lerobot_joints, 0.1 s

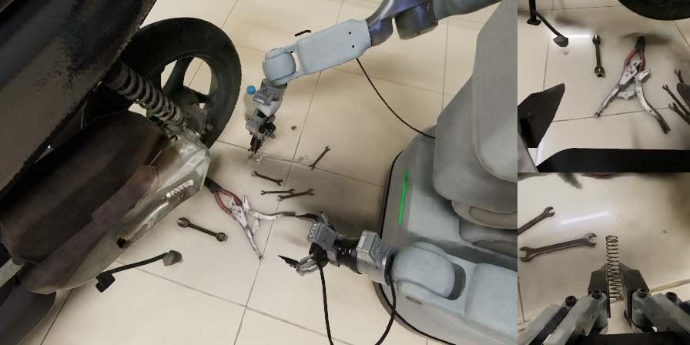R joints -33 63 -19 59 -6 -14 -52, 482 -101 63, 10 48 -87, 98 -20 1, 11. L joints 116 -74 -28 -124 -12 13 -2, 295 200 244, 81 -13 -57, -13 -99 4, 101. Camera 297 408 956, 14 -43 -89, -95 -31 0
{"right_j1.pos": -33.3, "right_j2.pos": 63.1, "right_j3.pos": -19.2, "right_j4.pos": 58.7, "right_j5.pos": -6.0, "right_j6.pos": -13.6, "right_j7.pos": -51.7, "right_grip.pos": 11, "left_j1.pos": 115.9, "left_j2.pos": -74.3, "left_j3.pos": -28.4, "left_j4.pos": -123.8, "left_j5.pos": -11.7, "left_j6.pos": 13.4, "left_j7.pos": -2.5, "left_grip.pos": 100}

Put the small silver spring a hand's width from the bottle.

{"right_j1.pos": -33.5, "right_j2.pos": 63.0, "right_j3.pos": -19.0, "right_j4.pos": 59.0, "right_j5.pos": -5.7, "right_j6.pos": -13.7, "right_j7.pos": -51.7, "right_grip.pos": 0, "left_j1.pos": 115.9, "left_j2.pos": -74.3, "left_j3.pos": -28.4, "left_j4.pos": -123.8, "left_j5.pos": -11.7, "left_j6.pos": 13.4, "left_j7.pos": -2.5, "left_grip.pos": 100}
